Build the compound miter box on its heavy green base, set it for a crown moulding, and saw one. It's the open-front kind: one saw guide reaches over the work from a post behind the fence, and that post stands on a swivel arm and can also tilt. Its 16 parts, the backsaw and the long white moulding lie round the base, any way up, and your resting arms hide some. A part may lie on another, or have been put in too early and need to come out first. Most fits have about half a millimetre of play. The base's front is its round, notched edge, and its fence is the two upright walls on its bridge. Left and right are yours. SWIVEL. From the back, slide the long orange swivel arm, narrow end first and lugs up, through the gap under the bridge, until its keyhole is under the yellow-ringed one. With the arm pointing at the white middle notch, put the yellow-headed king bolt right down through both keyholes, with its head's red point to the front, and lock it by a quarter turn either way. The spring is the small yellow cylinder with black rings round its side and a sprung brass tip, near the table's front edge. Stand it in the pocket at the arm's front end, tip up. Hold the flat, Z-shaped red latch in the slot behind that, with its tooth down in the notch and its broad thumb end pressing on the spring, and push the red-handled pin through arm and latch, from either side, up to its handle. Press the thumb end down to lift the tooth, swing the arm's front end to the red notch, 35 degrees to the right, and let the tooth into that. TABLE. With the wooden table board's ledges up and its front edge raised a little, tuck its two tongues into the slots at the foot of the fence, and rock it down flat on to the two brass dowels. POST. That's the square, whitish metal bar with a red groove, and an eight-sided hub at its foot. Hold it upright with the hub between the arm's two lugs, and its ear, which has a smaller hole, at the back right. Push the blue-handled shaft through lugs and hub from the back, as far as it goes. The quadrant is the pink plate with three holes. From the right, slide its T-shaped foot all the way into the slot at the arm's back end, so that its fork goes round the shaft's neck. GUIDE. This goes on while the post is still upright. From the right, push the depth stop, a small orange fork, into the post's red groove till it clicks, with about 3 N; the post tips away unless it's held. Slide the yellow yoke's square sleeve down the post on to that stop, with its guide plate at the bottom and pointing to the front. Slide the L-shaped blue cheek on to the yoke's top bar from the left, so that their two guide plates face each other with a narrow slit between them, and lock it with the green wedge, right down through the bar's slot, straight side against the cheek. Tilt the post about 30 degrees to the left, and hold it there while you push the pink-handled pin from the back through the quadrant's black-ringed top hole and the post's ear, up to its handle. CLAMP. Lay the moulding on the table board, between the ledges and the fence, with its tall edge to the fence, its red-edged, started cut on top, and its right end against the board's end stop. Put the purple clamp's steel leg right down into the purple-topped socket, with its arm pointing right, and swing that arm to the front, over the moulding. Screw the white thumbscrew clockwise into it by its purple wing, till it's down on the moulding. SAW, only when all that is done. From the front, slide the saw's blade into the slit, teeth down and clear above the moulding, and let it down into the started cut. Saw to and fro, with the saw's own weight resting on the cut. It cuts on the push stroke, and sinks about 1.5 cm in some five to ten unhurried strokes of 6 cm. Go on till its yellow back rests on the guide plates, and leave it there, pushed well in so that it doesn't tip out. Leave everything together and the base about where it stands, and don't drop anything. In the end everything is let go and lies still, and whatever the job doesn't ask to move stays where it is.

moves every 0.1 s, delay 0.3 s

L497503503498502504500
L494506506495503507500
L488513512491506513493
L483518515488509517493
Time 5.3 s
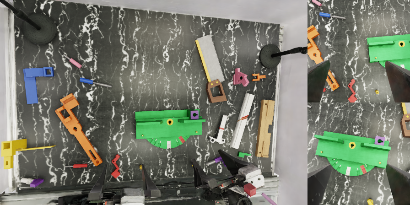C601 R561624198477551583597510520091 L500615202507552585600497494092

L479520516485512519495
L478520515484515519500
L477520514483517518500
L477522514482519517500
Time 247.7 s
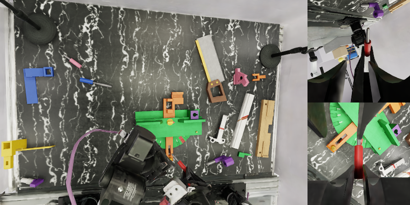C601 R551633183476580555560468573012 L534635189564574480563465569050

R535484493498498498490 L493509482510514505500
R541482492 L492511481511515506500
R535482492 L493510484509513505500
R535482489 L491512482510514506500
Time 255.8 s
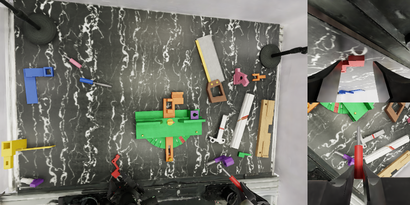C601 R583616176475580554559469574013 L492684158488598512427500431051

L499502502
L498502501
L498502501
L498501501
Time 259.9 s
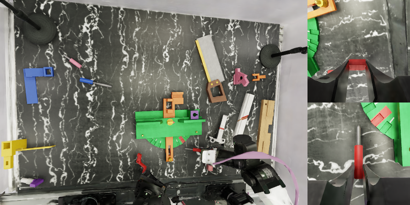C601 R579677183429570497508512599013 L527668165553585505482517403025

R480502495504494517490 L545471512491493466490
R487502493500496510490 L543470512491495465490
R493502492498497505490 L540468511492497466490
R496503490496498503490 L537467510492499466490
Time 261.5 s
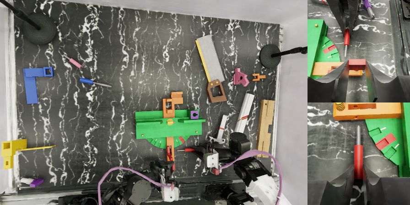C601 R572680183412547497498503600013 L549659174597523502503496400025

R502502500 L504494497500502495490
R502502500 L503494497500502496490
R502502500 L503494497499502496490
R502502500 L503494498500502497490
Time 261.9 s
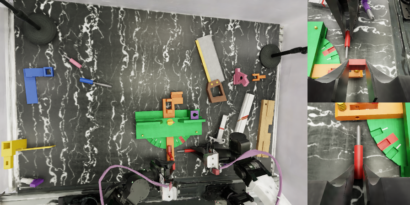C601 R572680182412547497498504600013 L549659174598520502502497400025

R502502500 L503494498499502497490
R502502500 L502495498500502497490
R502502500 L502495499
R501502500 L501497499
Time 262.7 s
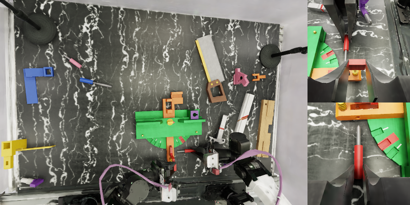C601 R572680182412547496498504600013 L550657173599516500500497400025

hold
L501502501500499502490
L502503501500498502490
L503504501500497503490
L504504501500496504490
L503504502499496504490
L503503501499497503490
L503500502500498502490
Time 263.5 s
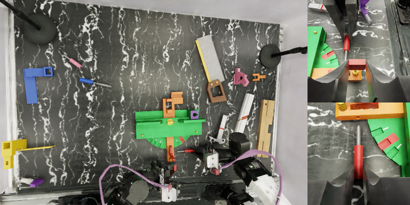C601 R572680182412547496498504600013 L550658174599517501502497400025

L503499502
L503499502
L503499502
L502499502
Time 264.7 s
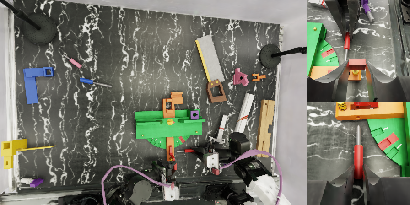C601 R572680182412547496498504600013 L551659174598520503504496400025

L500503500
L499503499
L499503500
L499504500
L499504501
L500505501
L500505501
L500506500
L500506500
L499506500
L499505500
L499506500
L499505499
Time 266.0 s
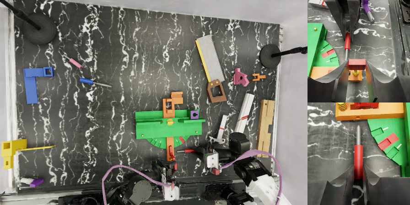C601 R572680182412547496498505600013 L551659174598520503504496400025

L498505499
L498505499
L498504499
hold
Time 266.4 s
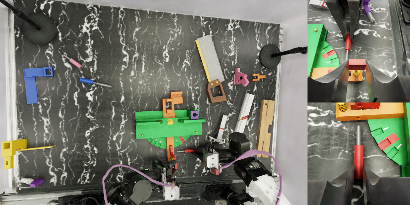C601 R572680182412547496498505600013 L551659174598519503504497400025

hold
hold
hold
hold
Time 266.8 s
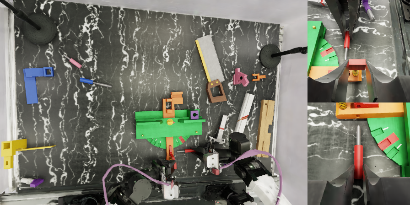C601 R572680182412547496498505600013 L551661174598520503504496400025

L499501499
L498502499
L498504499
L498506500500501499490
L499506500
L500505499
L500502499
hold
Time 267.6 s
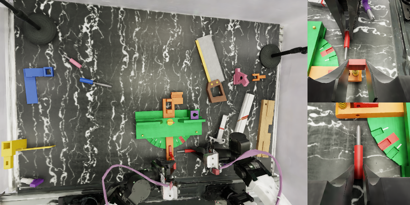C601 R572680182412547496498505600013 L550662174598519503503497400025

hold
L498501499
L497500499500502499490
L497500499
L498500499
hold
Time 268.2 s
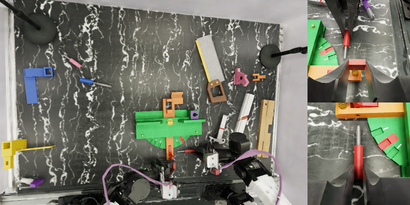C601 R572680182412547496498505600013 L550662174598519502503497400025

hold
hold
hold
hold
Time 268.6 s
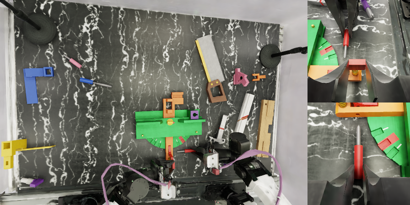C601 R572680182412547496498505600013 L550662173598519502502497400025

hold
L500499499
hold
hold
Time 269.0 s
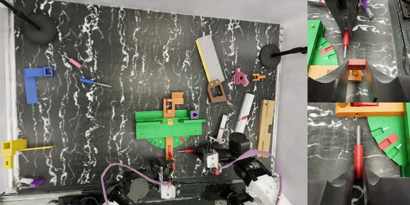C601 R572680182412547496498505600013 L549662173598518501502497400025

hold
hold
hold
hold
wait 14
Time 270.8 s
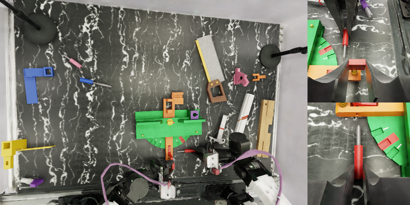C601 R572680182412547496498505600013 L549662173598518501502497400026

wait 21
L501500501
L501501501
L501502500
L501502500
L500503500
L500504500
L499504501
L499505501
L500506501
L500507501
L500507501
L500507500
L500506500
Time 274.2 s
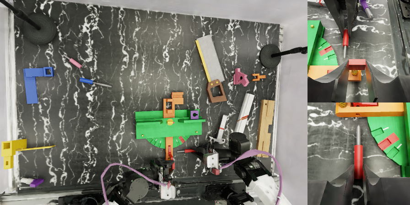C601 R572680182412547496498505600013 L550662173598518501502497400026

L500506500
L499506500
L499506499
L499505499
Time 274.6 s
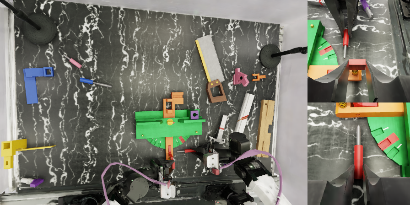C601 R572680182412547496498505600013 L550663173598518501502497400026

L499503499
L499503499
L499503499
L499503499
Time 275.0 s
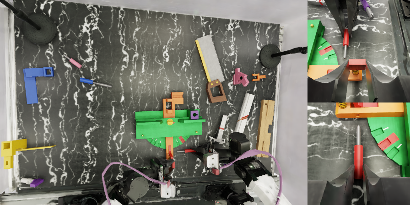C601 R572680182412547496498505600013 L550663174598518501502497400025

L499503499
L499503499
L499503499
L499502499
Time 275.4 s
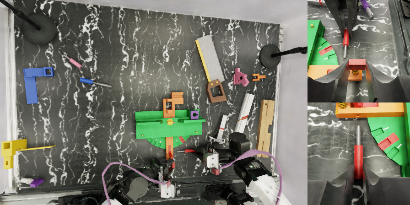C601 R572680182412547496498505600013 L550663174598517501502498400025

L499502499
L499502499
L499502499
L499502499
L499503499
L498504498498500502490
L498505498497500502490
L497506497497500502490
L497506497496500503490
L496507496496500503490
L496507496496500503490
L497507496496500503490
L496507496496500503490
L496507497496500503490
L497507497496500503490
L497507497496500503490
L497506497497500502490
L497506498497500502490
L497506498497500502490
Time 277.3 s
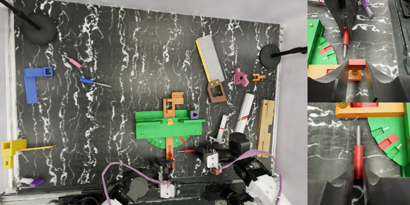C601 R572680182412547496498505600013 L550664173598518501501497400026

L498506498497500502490
L498506498497499502490
L498506498497499502490
L498505498497499502490
L498505498497499502490
L498505498497499502490
L498505498
L498505499
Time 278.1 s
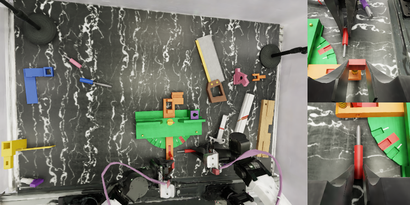C601 R572680182412547496498505600013 L549663173598518501501497400025

L498505499
L499505499
L499504499
L499504500
L499504499
L499504499
L500503499
L500503499
L500503499
L499504499
L499504499
L499504499
L500503500500500502490
L501501501
L501500501501501502490
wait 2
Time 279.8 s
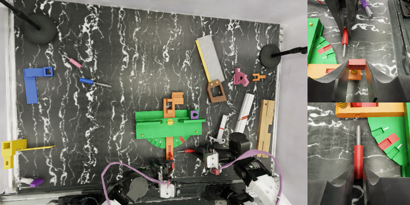C601 R572680182412547496498505600013 L549663173598518501502496400025

hold
hold
hold
hold
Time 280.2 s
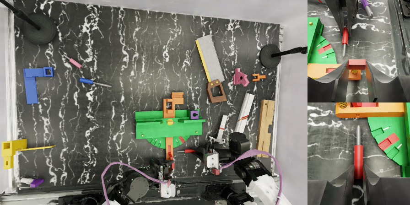C601 R572680182412547496498505600013 L549663173598519501502495400025

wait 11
R498501500
R495501499
R495501500
R493501500
R491501501
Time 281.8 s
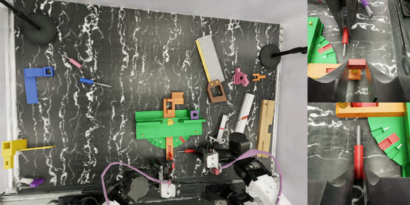C601 R572680182412547496498505600013 L549663173598520501502495400025

R490501502
R489501503503501501490
R492501504503502501490
R495501505504502501490
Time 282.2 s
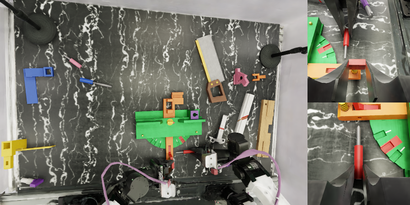C601 R569680181412547494497508600013 L549663173598520501502495400025

R497501505504501501490
R498501505504501500490
R498501505505500500490
R498501505505500500490
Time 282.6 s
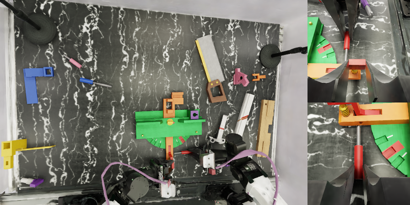C601 R568680181412547494498509600013 L549663173598520501502495400025

R498501505505500500490
R498501505505500500490
R498502505505500500490
R498501505505500500490
R498501505505500500490
R498501505505500500490
R498501505505500500490
R498501505505500500490
R498501505505500500490
R498501505505500500490
R498501505505500500490
R498501505505500500490
R498501505505500500490
R498502505505500500490
R498501505505500500490
R498501505505500500490
R498502505505500500490
R498502505505500500490
R498501505505500500490
R498501505505500500490
R498502505505500500490
R498501505505500500490
R498501505505500500490
R498501505505500500490
R498502505505500500490
R498501505505500500490
R498502505505500500490
R498501505505500500490
R498501505505500500490
R498502505505500500490
R498501505505500500490
R498501505505500500490
R498501505505500500490
R499501505505500500490
R499501505505500500490
R498501505505500500490
R498501505505500500490
R498501505505500500490
R498501505505500500490
R498501505505500500490
R498501505505500500490
R499502505505500500490
R498502505505500500490
R498501505505500500490
R498501505505500500490
R499502505505500500490
R499502505505500500490
R498501505505500500490
R498501505505500500490
R498501505505500500490
R498502505505500500490
R498502505505500500490
R497502506505500500490
R496502506505500500490
R496502505505500500490
R496502505504501500490
R496502504504501501490
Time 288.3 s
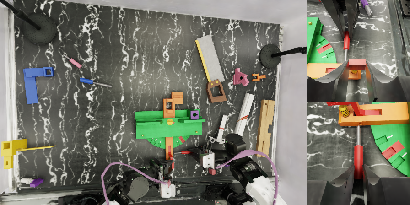C601 R568680181412547494498509600013 L549664173598520501501496400025

R496501504504501501490
R496500504505500500490
R496501505505500500490
R496500505505500500490
